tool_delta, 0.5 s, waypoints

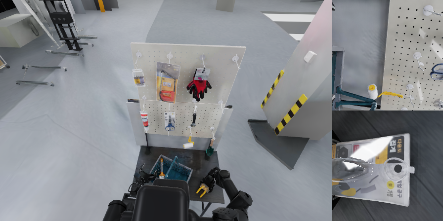R 325 1395 472, -17 97 -17, 71 0 -71, 69. L -111 1204 570, 50 -3 86, 86 -12 -50, 107. Camera 1406, 0 71 70, 100 0 0

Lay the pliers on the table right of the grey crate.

R501499500500500500521
